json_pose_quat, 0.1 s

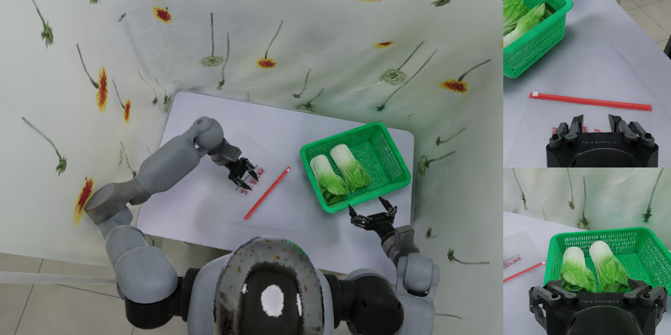R 298 -332 186, 78 23 -58, 27 -96 -1, 102. L 370 23 63, -27 -52 -81, -87 50 -3, 41. Camera 19 24 1280, 32 1 -95, 4 -100 1
{"right": {"position": [0.298, -0.332, 0.186], "rotation": [0.069, -0.882, -0.120, -0.451], "gripper": 0.102}, "left": {"position": [0.370, 0.023, 0.063], "rotation": [0.260, 0.473, -0.825, 0.167], "gripper": 0.041}}

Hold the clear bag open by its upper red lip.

{"left": {"position": [0.375, 0.020, 0.057], "rotation": [0.257, 0.456, -0.839, 0.150], "gripper": 0.035}}
